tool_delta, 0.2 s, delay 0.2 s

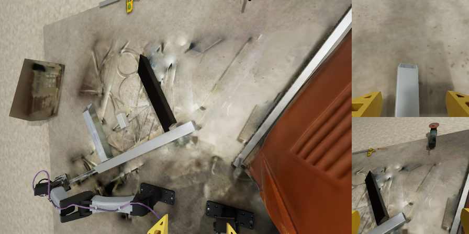R -55 228 -187, -7 44 89, 98 18 -2, 93. L -1064 657 -491, -70 63 -34, -44 0 90, 55. Camera 696, -36 93 -4, 93 36 0

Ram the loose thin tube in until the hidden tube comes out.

R500500500500500500500 L484494513501496502501
